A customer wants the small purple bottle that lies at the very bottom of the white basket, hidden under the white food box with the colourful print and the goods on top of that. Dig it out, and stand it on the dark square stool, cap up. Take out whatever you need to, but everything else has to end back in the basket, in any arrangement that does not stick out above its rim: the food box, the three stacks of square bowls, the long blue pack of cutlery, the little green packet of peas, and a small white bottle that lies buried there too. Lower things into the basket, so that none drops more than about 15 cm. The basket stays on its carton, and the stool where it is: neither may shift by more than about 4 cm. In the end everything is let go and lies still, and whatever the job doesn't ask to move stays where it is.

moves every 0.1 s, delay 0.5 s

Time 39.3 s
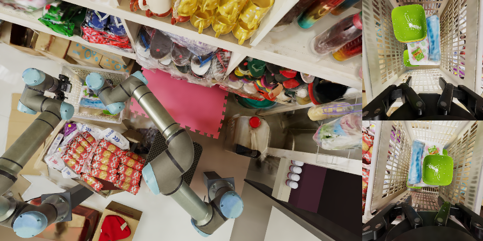C587 R410786293494600499497501600076 L345786299496600501483500402077

R521485487 L476488491
R510493494 L489495495
R504496498 L494498497
hold
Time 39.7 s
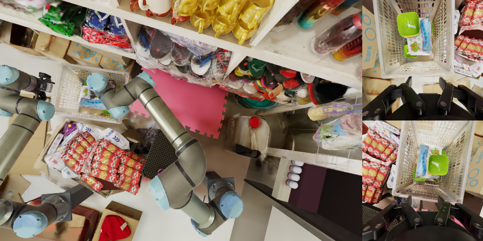C587 R422769286494600499497501600076 L331769294496600501483501402077

hold
hold
hold
hold
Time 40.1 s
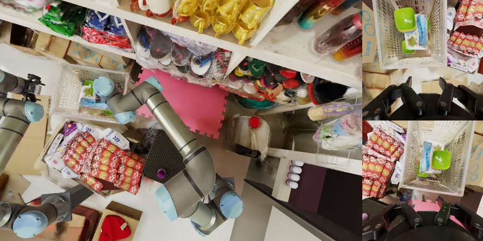C587 R427766282494600499497501600076 L325766292496600501483501402077

hold
hold
hold
hold
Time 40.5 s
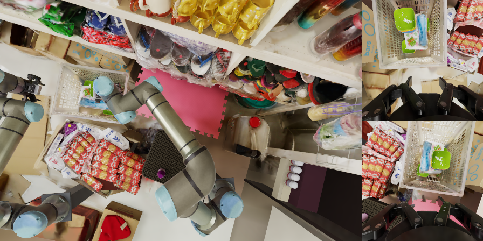C587 R427766282494600499497501600076 L325766291496600501483501402077

hold
hold
hold
hold
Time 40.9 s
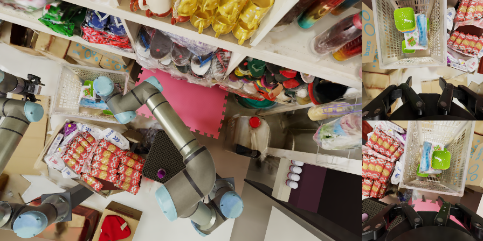C587 R427766282494600499497501600076 L325766291496600501483500402077

hold
hold
hold
hold
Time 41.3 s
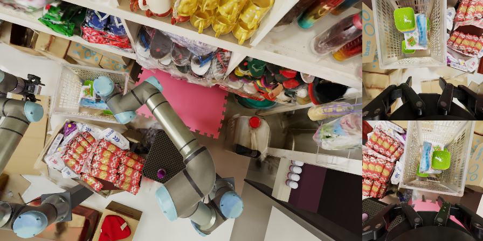C587 R427766282494600499497501600076 L325766291496600501483500402077

done
